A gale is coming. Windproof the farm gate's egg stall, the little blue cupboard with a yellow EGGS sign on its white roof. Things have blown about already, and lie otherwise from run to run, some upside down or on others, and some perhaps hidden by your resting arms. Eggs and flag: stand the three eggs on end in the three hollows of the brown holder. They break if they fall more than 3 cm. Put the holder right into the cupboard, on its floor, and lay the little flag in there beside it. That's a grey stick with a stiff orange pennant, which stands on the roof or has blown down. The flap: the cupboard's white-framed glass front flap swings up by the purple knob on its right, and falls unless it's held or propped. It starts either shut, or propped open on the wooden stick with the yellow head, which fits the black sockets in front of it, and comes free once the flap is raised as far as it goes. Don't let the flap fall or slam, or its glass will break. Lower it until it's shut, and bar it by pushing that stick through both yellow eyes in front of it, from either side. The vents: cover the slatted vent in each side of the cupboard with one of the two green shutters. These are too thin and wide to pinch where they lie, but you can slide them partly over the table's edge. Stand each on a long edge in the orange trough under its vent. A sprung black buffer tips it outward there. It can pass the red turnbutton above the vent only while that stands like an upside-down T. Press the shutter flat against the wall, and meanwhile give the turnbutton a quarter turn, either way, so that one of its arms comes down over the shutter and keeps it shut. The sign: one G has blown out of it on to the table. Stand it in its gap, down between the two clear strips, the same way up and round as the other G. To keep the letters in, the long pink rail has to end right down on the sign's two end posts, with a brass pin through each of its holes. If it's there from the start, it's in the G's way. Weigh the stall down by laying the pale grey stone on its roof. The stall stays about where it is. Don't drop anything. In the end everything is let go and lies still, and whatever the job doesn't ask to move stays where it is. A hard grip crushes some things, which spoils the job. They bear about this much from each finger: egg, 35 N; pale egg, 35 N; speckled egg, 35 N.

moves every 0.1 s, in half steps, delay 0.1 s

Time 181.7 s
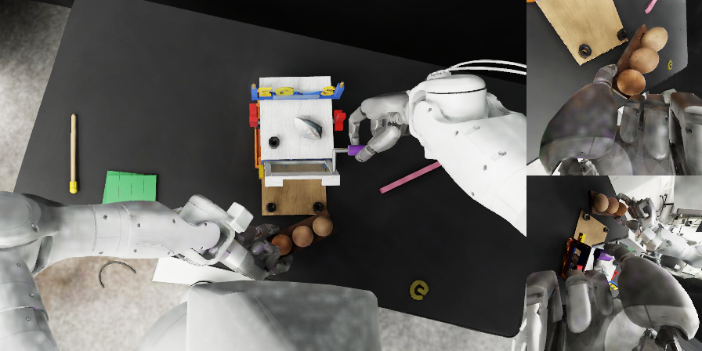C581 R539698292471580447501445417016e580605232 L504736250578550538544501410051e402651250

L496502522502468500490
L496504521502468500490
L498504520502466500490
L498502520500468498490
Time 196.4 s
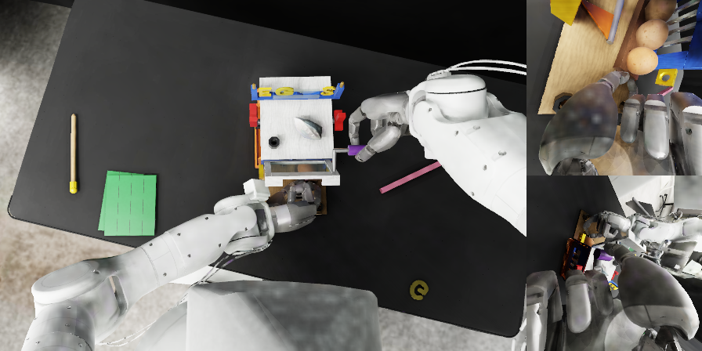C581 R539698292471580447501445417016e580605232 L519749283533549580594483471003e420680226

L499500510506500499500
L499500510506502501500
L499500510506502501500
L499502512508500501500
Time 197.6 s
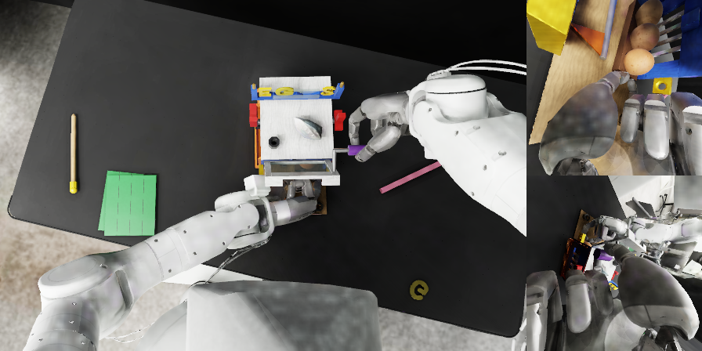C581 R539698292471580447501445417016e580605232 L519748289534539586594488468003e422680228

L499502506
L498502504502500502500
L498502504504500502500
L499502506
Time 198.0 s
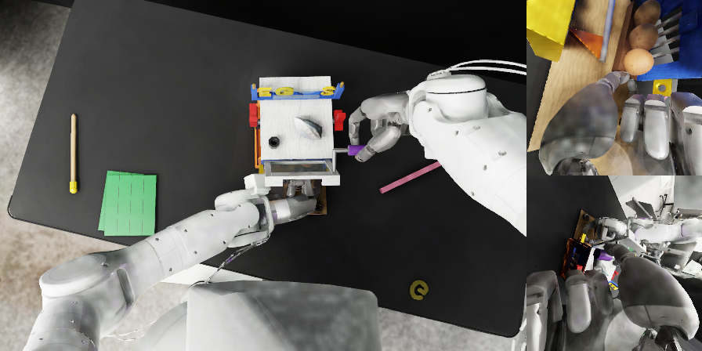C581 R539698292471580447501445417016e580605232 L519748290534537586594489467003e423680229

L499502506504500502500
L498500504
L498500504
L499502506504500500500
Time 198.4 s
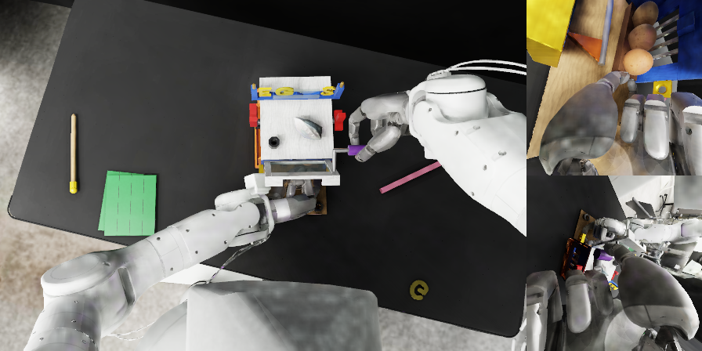C581 R539698292471580447501445417016e580605232 L519748291534535587594490467003e423680229

L499502508
L498502504502500502500
hold
hold
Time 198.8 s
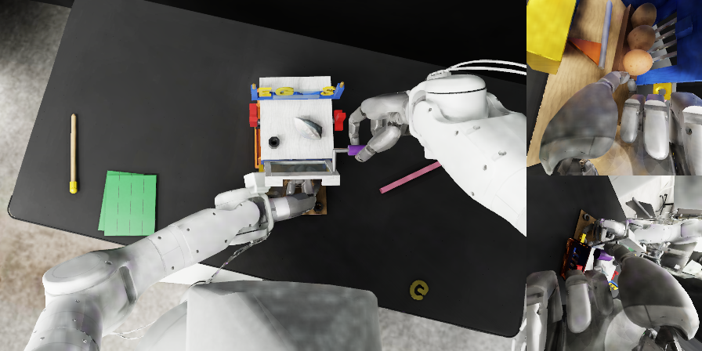C581 R539698292471580447501445417016e580605232 L519748292534533588594491467003e424680229

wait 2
L499498490494500501500
L500494478490498499500
L501492472488498497500
L499494472488498499500
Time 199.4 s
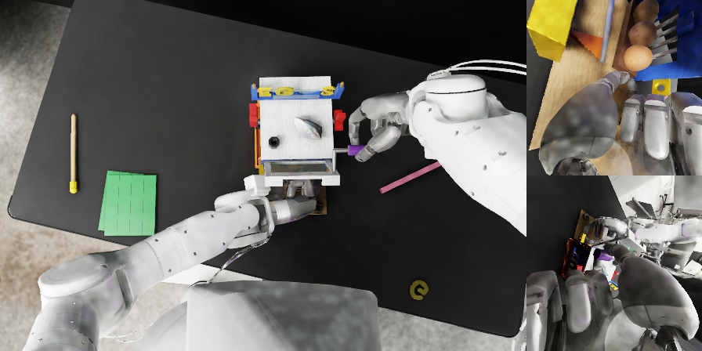C581 R539698292471580447501445417016e580605232 L519747289534537586594489468003e422680228

L499494474488500499500
L501496486492500499500
L501496486492498499500
L502492476488498499500
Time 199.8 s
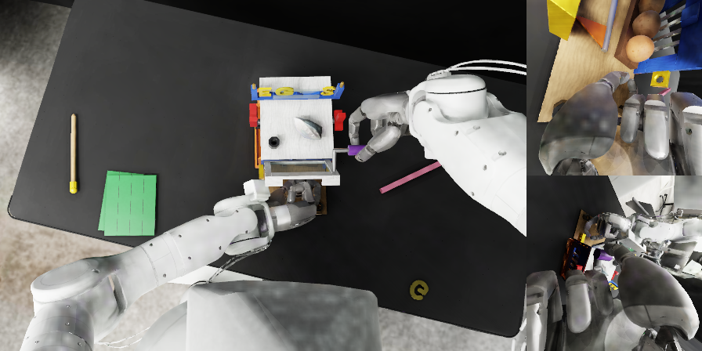C581 R539698292471580447501445417016e580605232 L519746285533544583594487470003e419680226

L499492474488498499500
L499494474488498497500
L501494474488498497500
L497490474492500501500
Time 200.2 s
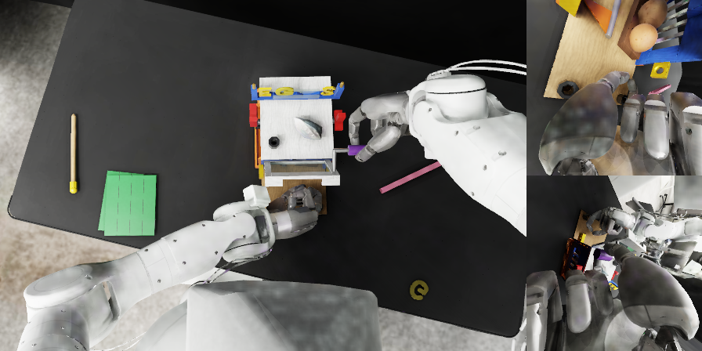C581 R539698292471580447501445417016e580605232 L519745279532552579595483473003e417680224

L494488477494502503500
L492488477494502503500
L492490479496502502500
L480482482509506509500
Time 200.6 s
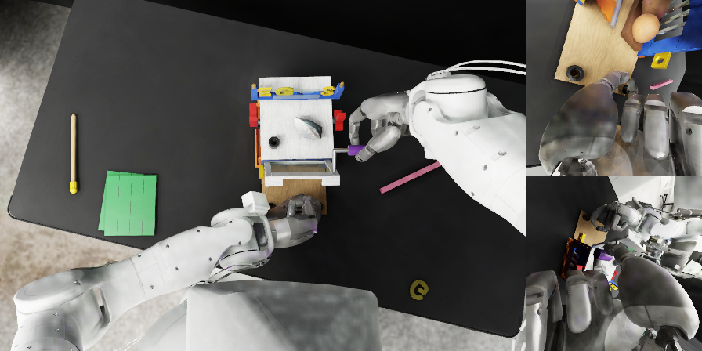C581 R539698292471580447501445417016e580605232 L518743274532556577595483472003e413679222

L468474485520512516500
L462474484522514518500
L462474484522514516500
L472482481511514509500
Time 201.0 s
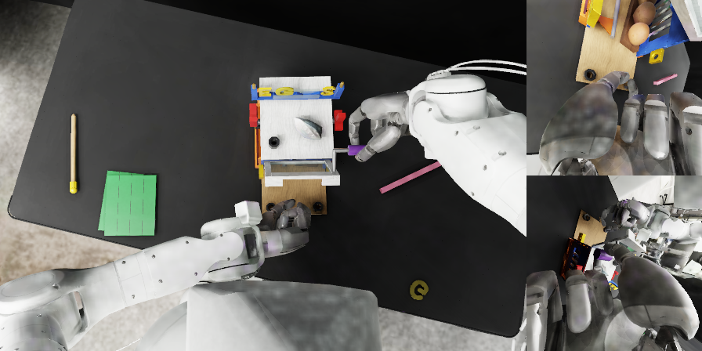C581 R539698292471580447501445417016e580605232 L511737270533549581593498463003e406675222

L480492480502514502500
L484494478500514500500
L484494478500512500500
L484494480500512500500
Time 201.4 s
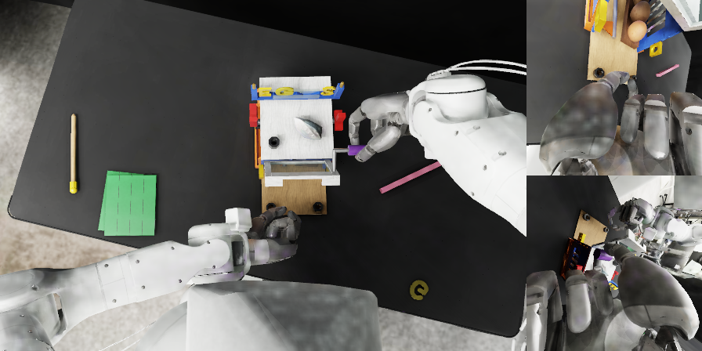C581 R539698292471580447501445417016e580605232 L507735266540547579589502454003e399671223

L491496487500508500500
L489496487500508498500
L484494484500512498500
L480494484500512500500
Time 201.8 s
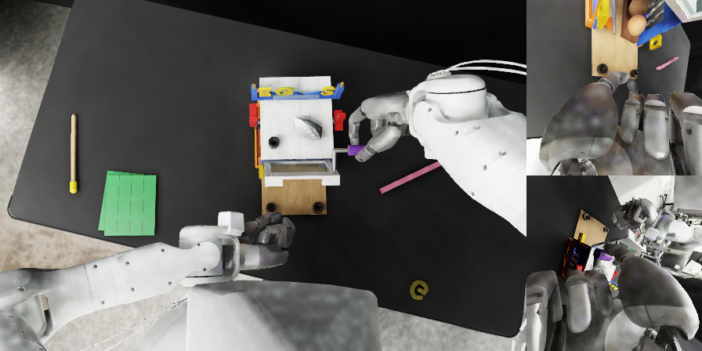C581 R539698292471580447501445417016e580605232 L504734262546547575585502447003e396668223

L482492486500512500500
L485494487500510500500
L487496489500508500500
L493496491500506500500
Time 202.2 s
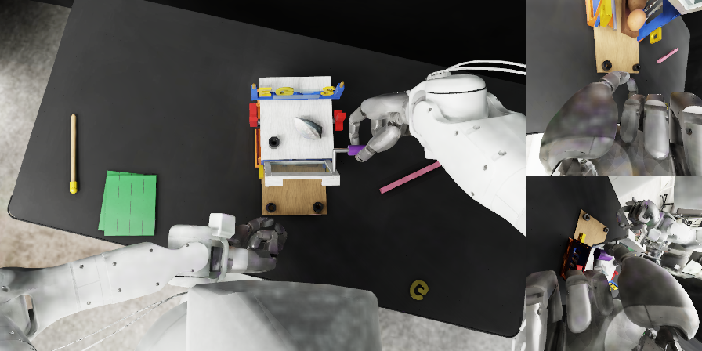C581 R539698292471580447501445417016e580605232 L500733259551547572581502441003e392664224

L493496495500506500500
L489496495500506498500
L487494495500506498500
L489496495500506500500
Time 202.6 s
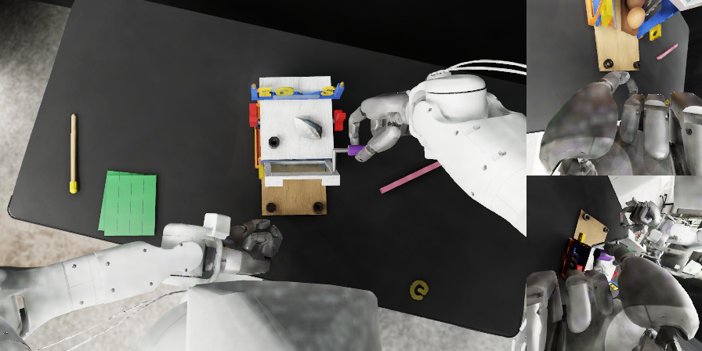C581 R539698292471580447501445417016e580605232 L498732258554547570578502438003e390662224

L491496495500506500500
L493496495
L494496497500504500500
L494496497
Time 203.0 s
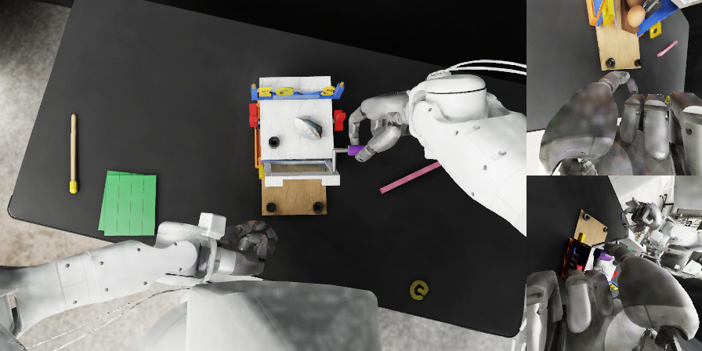C581 R539698292471580447501445417016e580605232 L496732257556547568576502435003e388660224

L496498496500504498500
L496498496
L496498496500504500500
L496496496
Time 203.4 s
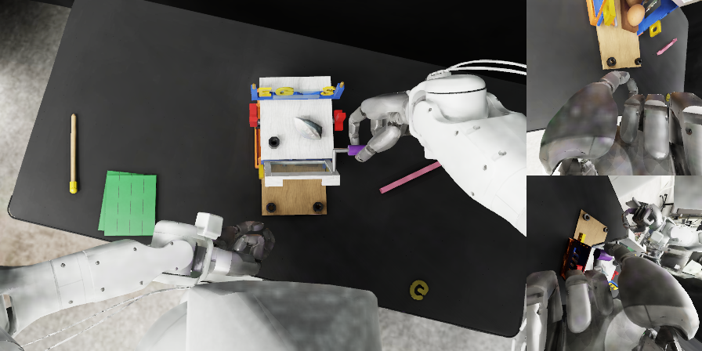C581 R539698292471580447501445417016e580605232 L494732257558547566574502433003e387659225

L496496498
L496498496500504498500
L496496496
L496498498500504500500
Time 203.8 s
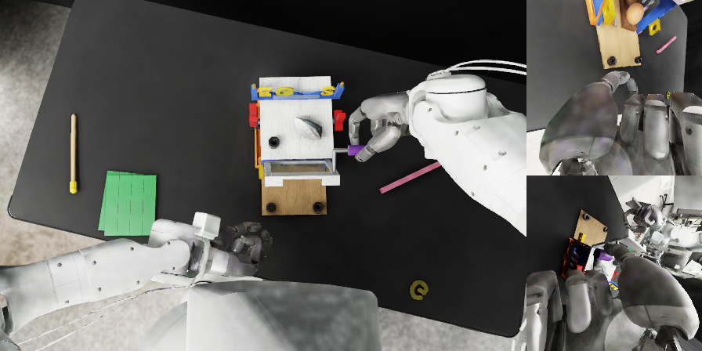C581 R539698292471580447501445417016e580605232 L493731256560547565573502432003e386658225

L496498496
L496496496
L498496496500502500500
hold
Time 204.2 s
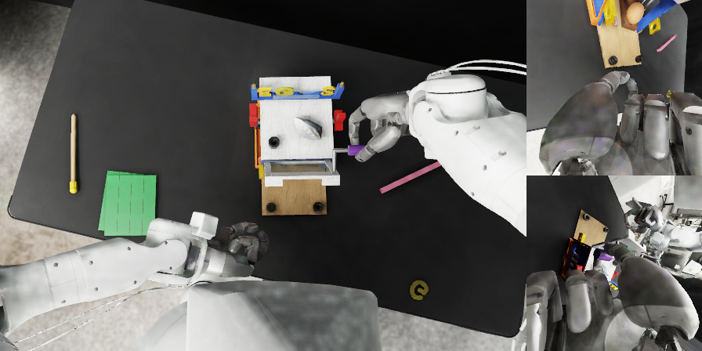C581 R539698292471580447501445417016e580605232 L492731256561547564572502430003e385657225

hold
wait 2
L496502504e500500498
L484508516498496498500e497502492
L467516530494488499500e494502482
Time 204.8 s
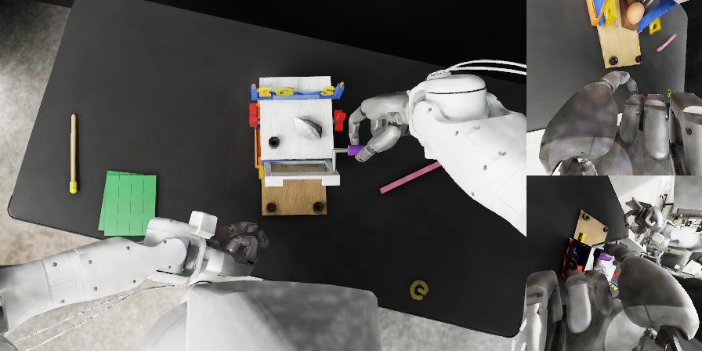C581 R539698292471580447501445417016e580605232 L492731256561547564571502430003e385656225

L448524542494482501500e491502473
L429530550492478501500e488502465
L405536554490474499500e486498459
L383536554490470501500e483496455
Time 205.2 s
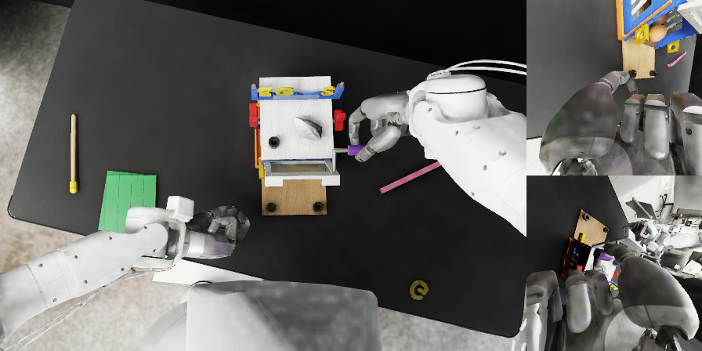C581 R539698292471580447501445417016e580605232 L478736267551550570581498442003e383657218

L362536550490468503500e483492451
L343534542490466501500e483488449
L331528533490464501500e483484451
L321518522492464503500e483480451
